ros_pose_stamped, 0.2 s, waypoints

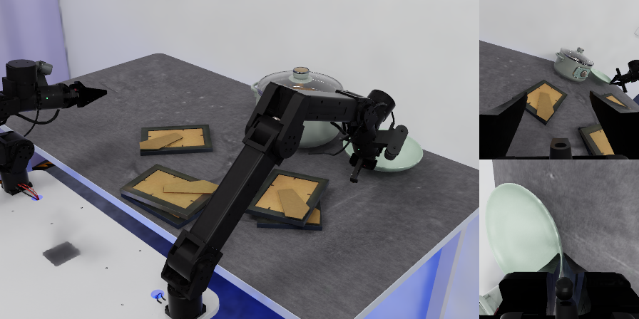R 596 -309 57, 54 10 -84, -82 -17 -55, 4. L 221 256 190, 95 -27 -13, -21 -90 38, 88. Camera -496 -897 772, 63 59 -50, 68 -73 1
right_pose: {position: {x: 0.5961, y: -0.3088, z: 0.0568}, orientation: {x: -0.742, y: 0.606, z: -0.185, w: 0.218}}
right_gripper: {position: 0.0036}
left_pose: {position: {x: 0.2210, y: 0.2558, z: 0.1901}, orientation: {x: 0.749, y: 0.043, z: 0.624, w: 0.219}}
left_gripper: {position: 0.0878}

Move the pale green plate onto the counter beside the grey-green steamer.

right_pose: {position: {x: 0.5994, y: -0.3088, z: 0.0444}, orientation: {x: -0.738, y: 0.608, z: -0.186, w: 0.226}}
right_gripper: {position: 0.0000}
